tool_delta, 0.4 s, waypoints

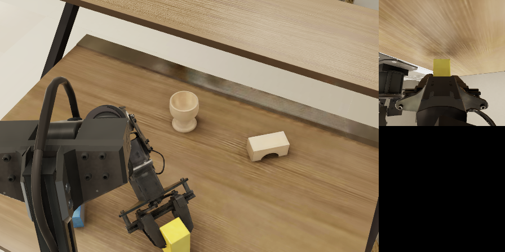R -23 547 278, 44 60 -67, 84 -1 54, 29. Camera 604, 0 76 65, 100 0 0

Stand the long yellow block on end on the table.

R503499503500498500490
